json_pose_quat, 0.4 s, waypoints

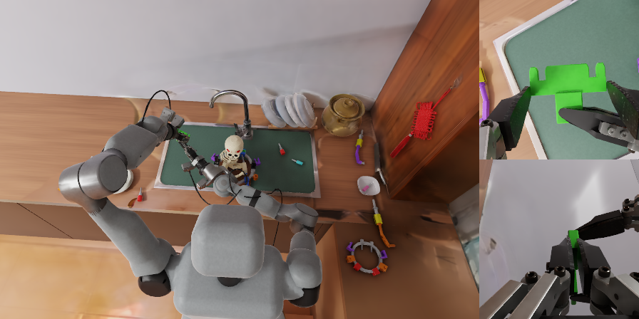R 584 283 218, 66 72 21, -26 -5 96, 9. L 600 275 228, 54 -8 -84, -38 -91 -16, 67. Camera -163 -35 1227, 55 3 -84, 6 -100 0
{"right": {"position": [0.584, 0.283, 0.218], "rotation": [0.339, 0.179, 0.602, 0.701], "gripper": 0.009}, "left": {"position": [0.600, 0.275, 0.228], "rotation": [0.020, -0.936, 0.208, -0.285], "gripper": 0.067}}

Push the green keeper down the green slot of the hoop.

{"right": {"rotation": [0.340, 0.180, 0.601, 0.701], "gripper": 0.000}, "left": {"position": [0.599, 0.275, 0.227], "rotation": [0.022, -0.935, 0.208, -0.287], "gripper": 0.079}}
